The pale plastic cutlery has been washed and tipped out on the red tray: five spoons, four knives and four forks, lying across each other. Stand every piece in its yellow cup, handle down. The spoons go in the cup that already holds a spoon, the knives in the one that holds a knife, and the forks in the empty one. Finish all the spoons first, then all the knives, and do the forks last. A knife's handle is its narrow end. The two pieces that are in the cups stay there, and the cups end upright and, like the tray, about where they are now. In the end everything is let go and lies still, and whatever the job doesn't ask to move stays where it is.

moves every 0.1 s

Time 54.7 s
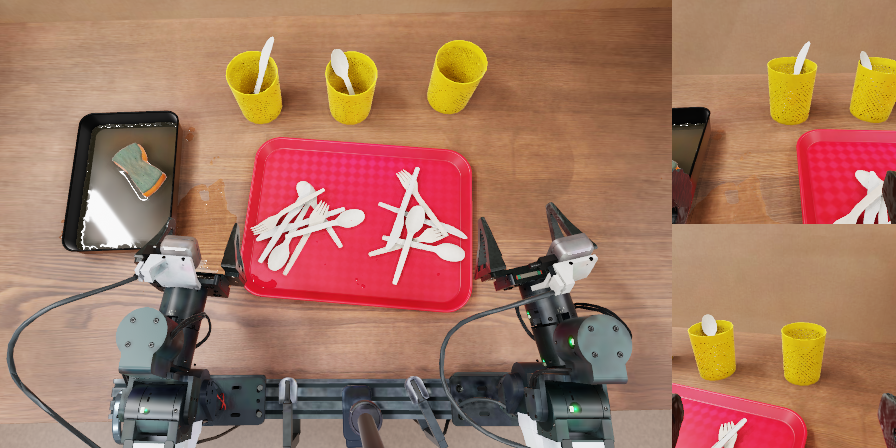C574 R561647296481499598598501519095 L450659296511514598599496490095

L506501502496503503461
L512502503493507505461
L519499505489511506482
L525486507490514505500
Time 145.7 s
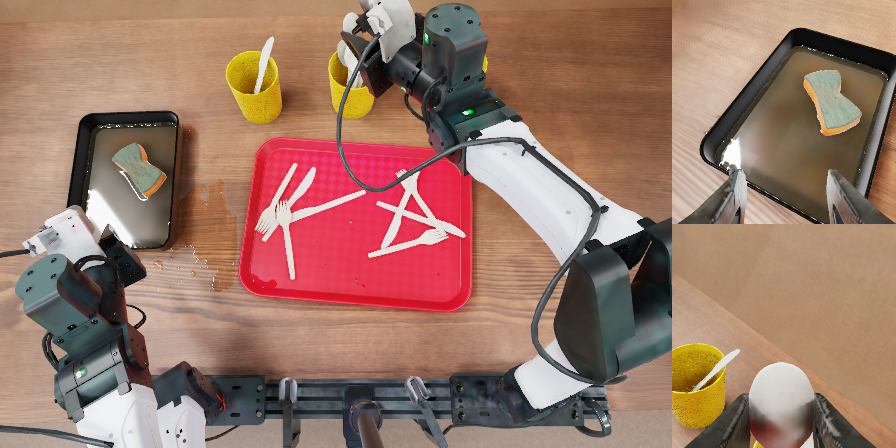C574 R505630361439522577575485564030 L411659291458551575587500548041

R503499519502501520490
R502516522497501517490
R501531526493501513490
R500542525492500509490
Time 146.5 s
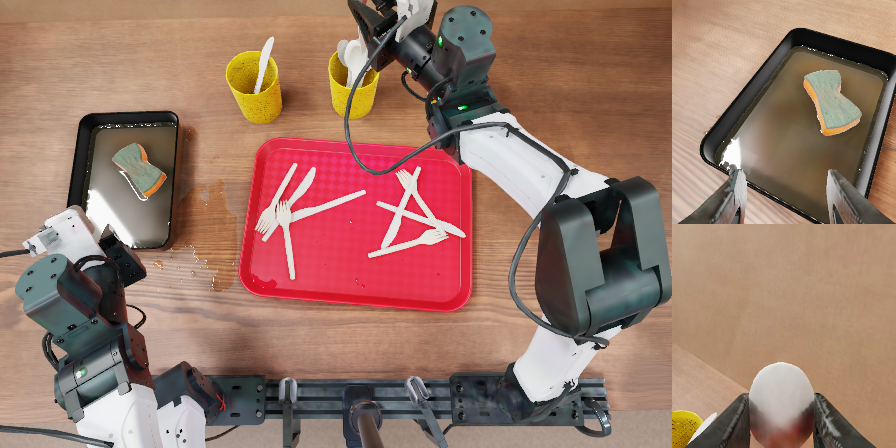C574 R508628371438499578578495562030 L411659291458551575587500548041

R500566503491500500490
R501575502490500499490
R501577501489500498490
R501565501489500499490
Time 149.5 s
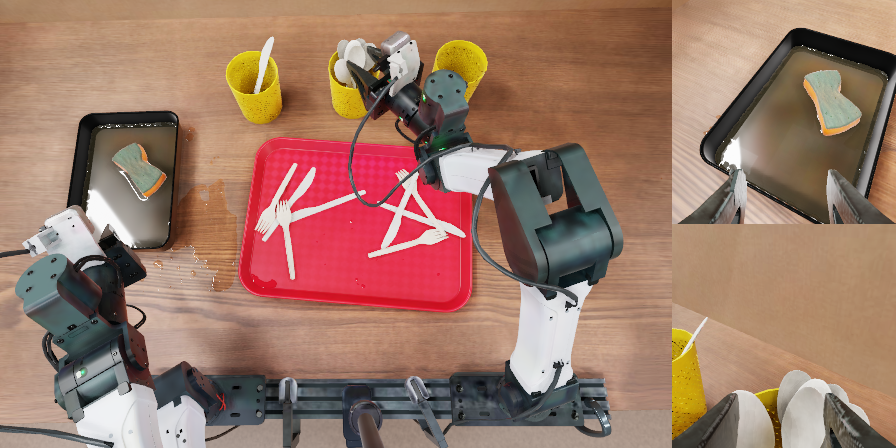C574 R509660370438506578578500562042 L411659291458551575587500548041

hold
hold
hold
R503496497
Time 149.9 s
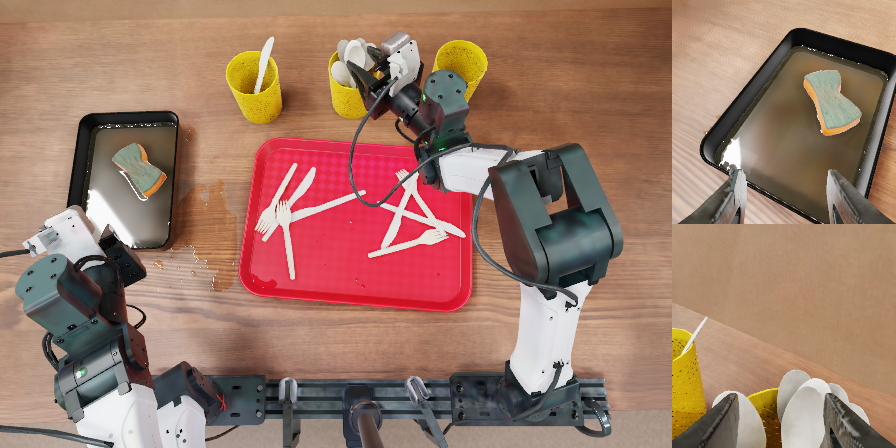C574 R509660369438507578578500562042 L411659291458551575587500548041

R505494493
R509487488
R511476484
R512465481504497499500
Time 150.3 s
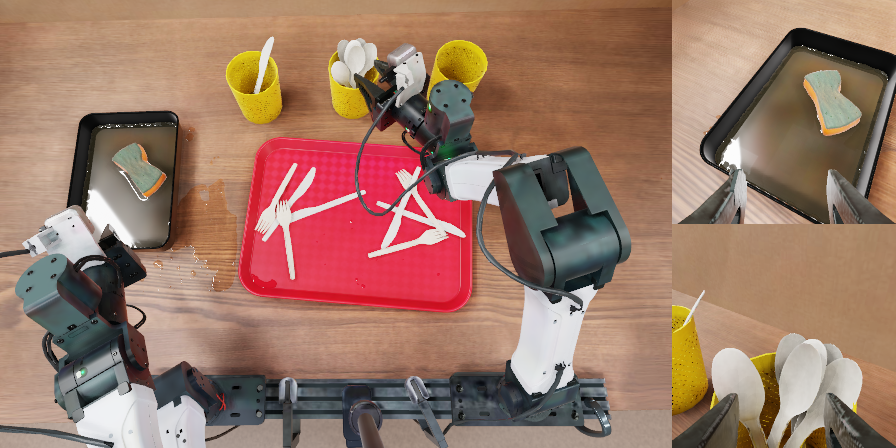C574 R512664366439511578579502561042 L411659291458551575587500548041

R511460479504494498500
R507468477502488494500
R502476475501484491500
R497482473502480488500
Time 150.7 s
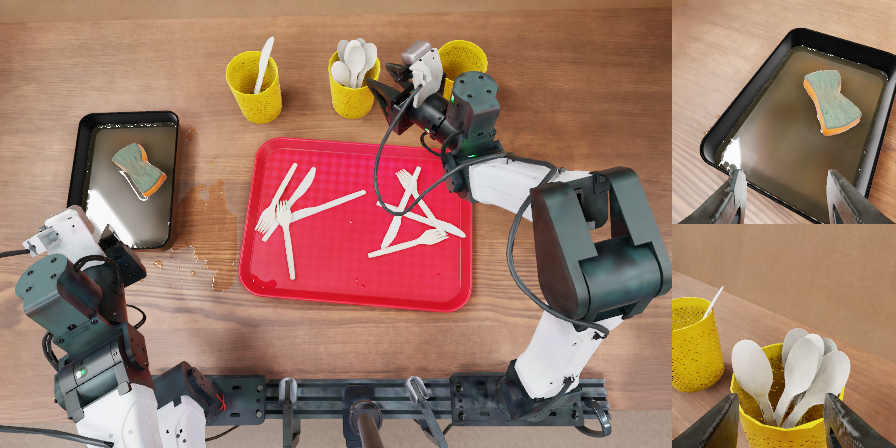C574 R517660360434520572574502567042 L411659291458551575587500548041

R495483472503477487500
R494482472504475486500
R493477475507474487500
R492468479511473488500
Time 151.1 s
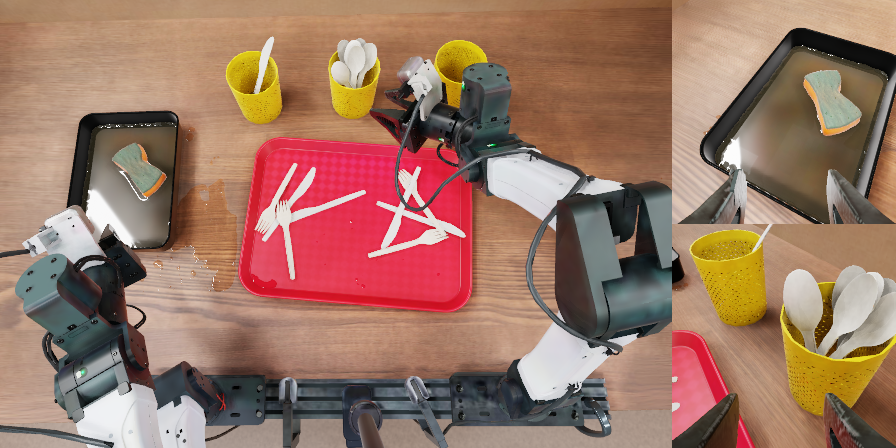C574 R517666350424540552558503581042 L411659291458551575587500548041

R492465480513473488500
R493465480514473488500
R494467482515473488500
R495468483516473489500
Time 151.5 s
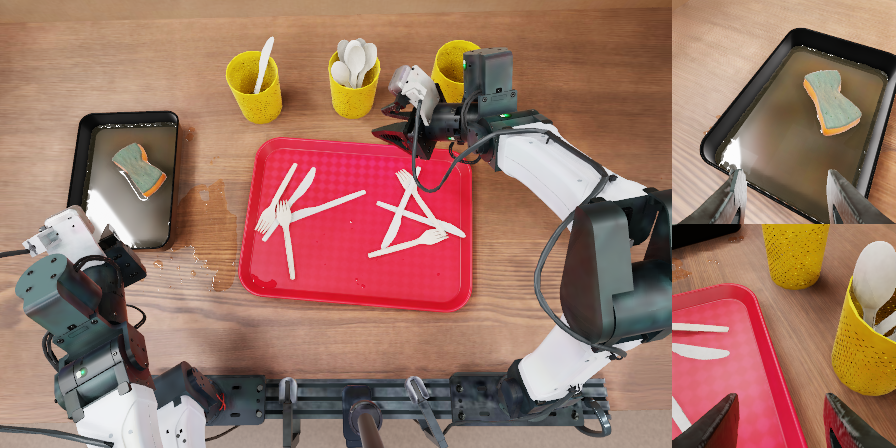C574 R517666342421553530537502593042 L411659291458551575587500548041

R496470485517473489500
R496475486517473489500
R496481487516473488500
R495488487514473488500
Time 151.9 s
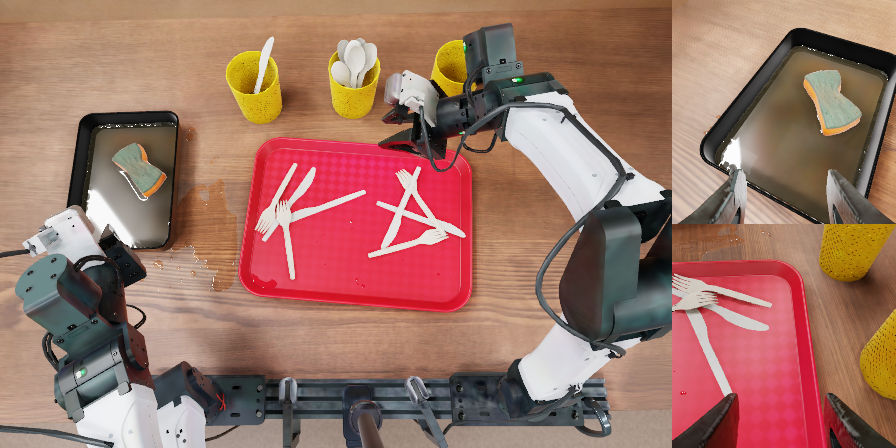C574 R518662334424563513514497599042 L411659291458551575587500548041

R496495487513474487500
R495498486513474486500
R495499486513474485500
R496499486513474485500
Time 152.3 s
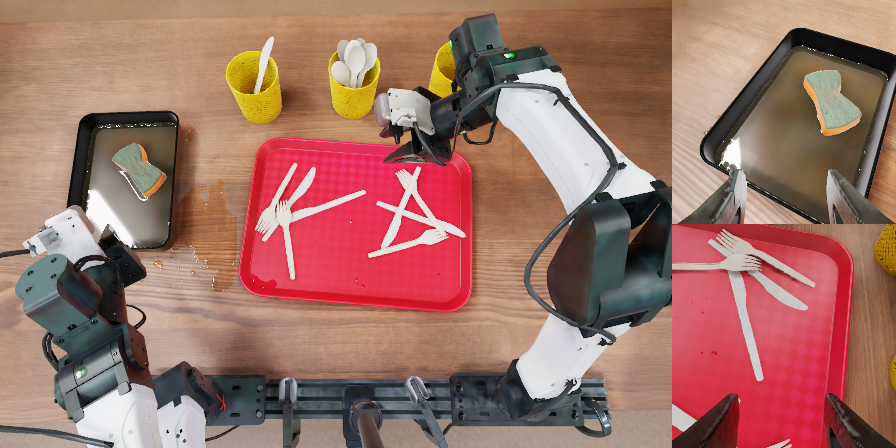C574 R518662327433574498489493599042 L411659291458551575587500548041

R498500486512475484500
R498501486512475484500
R499502485512475484500
R500502484512476484500
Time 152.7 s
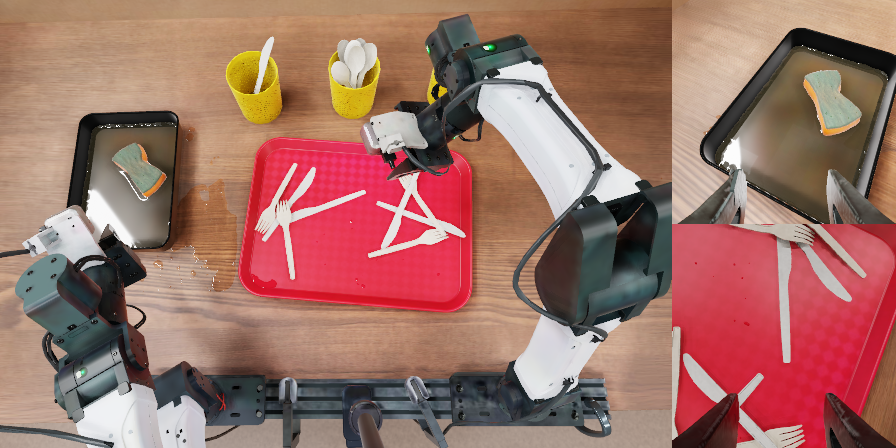C574 R518664321448584489465491593042 L411659291458551575587500548041

R501502484511476484500
R501500484512477484500
R501498484513477484500
R502497482513477484500
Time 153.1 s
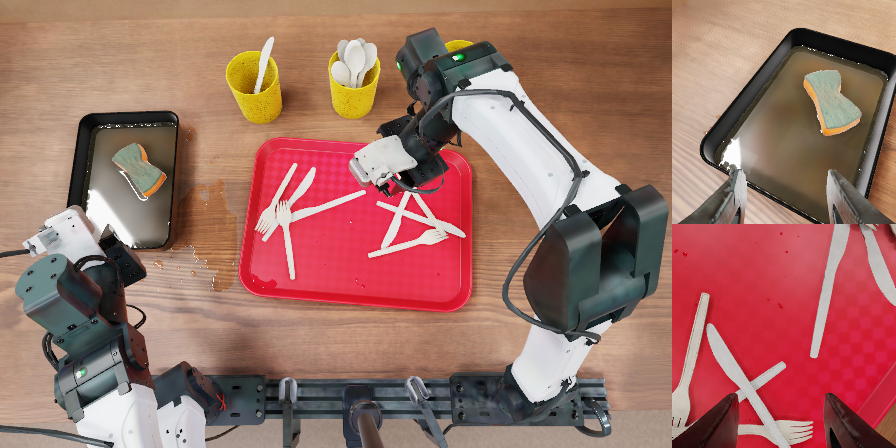C574 R518667316464592485447492584042 L411659291458551575587500548041

R504495479513477484500
R506494477514478484500
R506493477514478484500
R506493478515479485500
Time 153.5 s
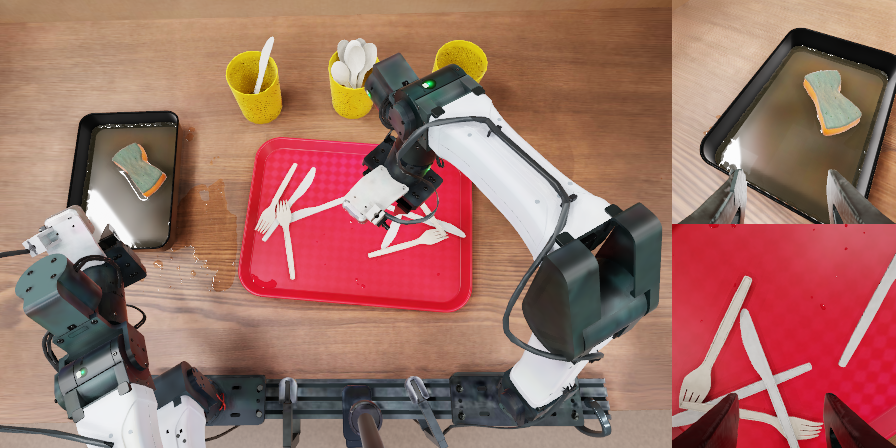C574 R519669307485598489427497568042 L411659291458551575587500548041

R506494479515479485500
R506495481516480486500
R506496483516480487500
R506494490512486491500
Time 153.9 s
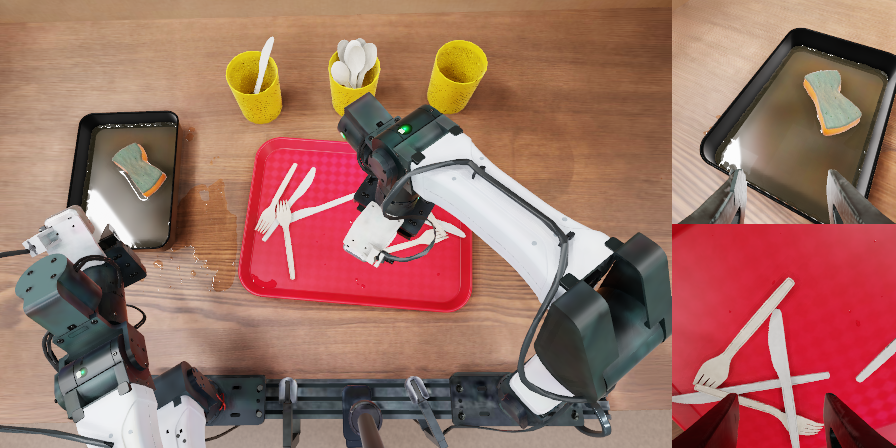C574 R520671300500600499415501553042 L411659291458551575587500548041

R506497495510489493500
R504500499509492496500
R503501496508492496500
R502499497506493497500
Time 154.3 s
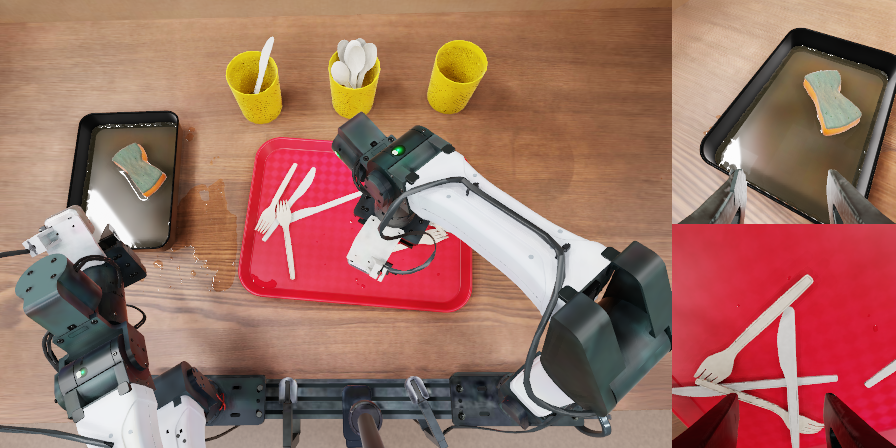C574 R521675299506600505412503548042 L411659291458551575587500548041

R501497499505494499500
R501498501504495500500
R501498501504496500500
R500498501503496500500
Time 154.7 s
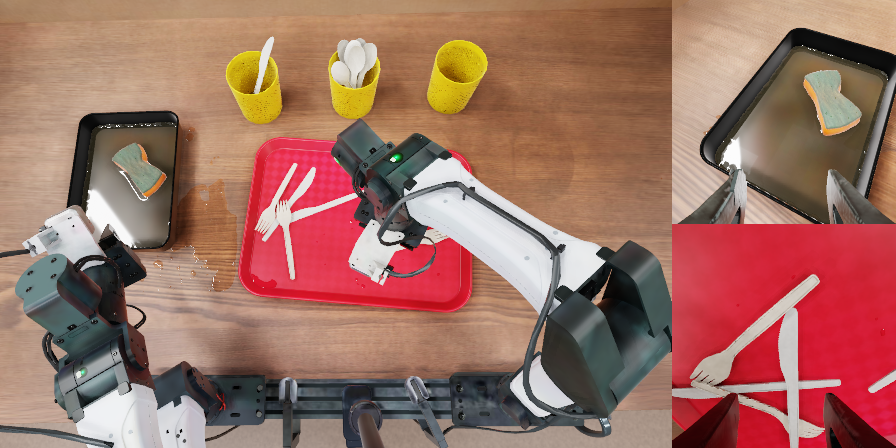C574 R522677299507600507411503546042 L411659291458551575587500548041

R500495500503496500500
R500494500503496500500
R500493500503497500500
R499493500503497501500
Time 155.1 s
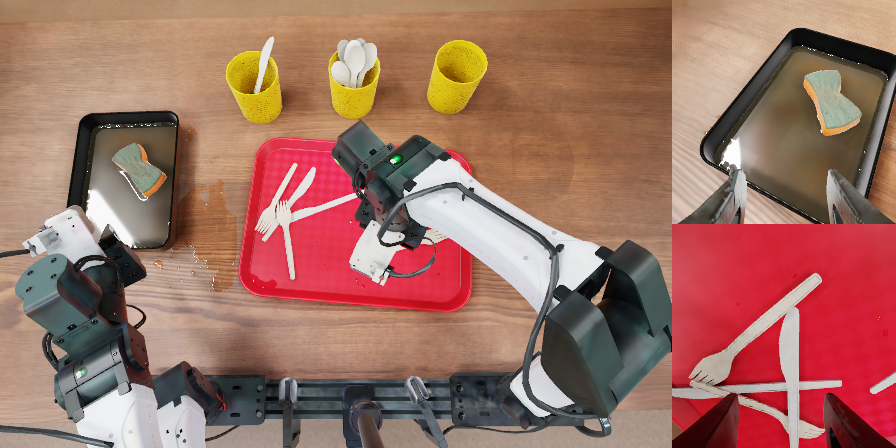C574 R522677299507599507411503546042 L411659291458551575587500548041

R499492500502497501500
R499492499502497501500
R499492500502497501500
R499494500
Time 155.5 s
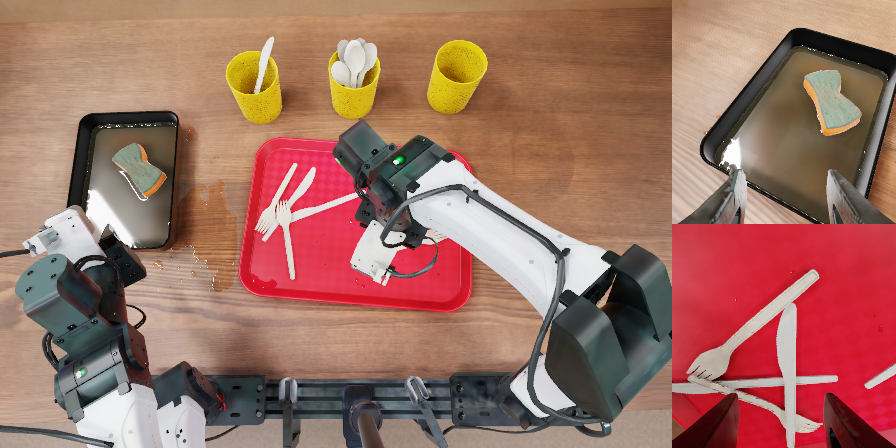C574 R522676300506599509410501544042 L411659291458551575587500548041

R499497499
hold
hold
hold
